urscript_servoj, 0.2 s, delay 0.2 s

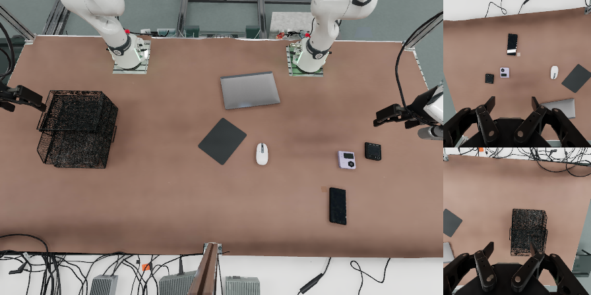R joints -5 0 4 -98 -2 96 -4, 553 -551 415, -4 -3 -100, 3 -100 3, 88. L joints -2 8 2 -91 2 93 2, 580 533 401, -8 3 -100, -7 -100 -2, 87. Camera 837 26 931, -32 0 -95, -1 100 0
servoj([-0.0813, -0.0031, 0.0674, -1.7048, -0.0345, 1.6713, -0.0618]) # right
rq_move(0) # right
servoj([-0.0290, 0.1327, 0.0368, -1.5802, 0.0275, 1.6278, 0.0387]) # left
rq_move(2) # left

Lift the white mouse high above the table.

servoj([-0.1309, 0.4704, -0.0254, -1.3263, 0.0138, 1.6053, -0.1088]) # left
